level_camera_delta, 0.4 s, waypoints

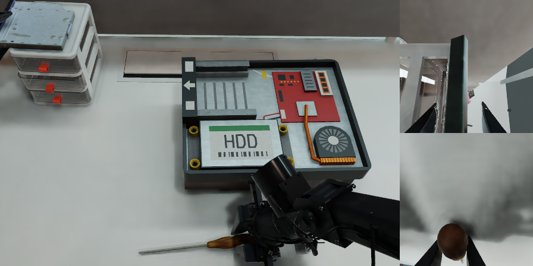R 79 685 241, -43 90 9, 9 15 -98, 23. L -378 538 636, 76 1 65, -1 -100 3, 44. Camera 701, 1 82 57, 100 -2 0

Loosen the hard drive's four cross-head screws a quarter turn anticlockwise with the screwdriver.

R501502499500500499477 L486501488500500500501
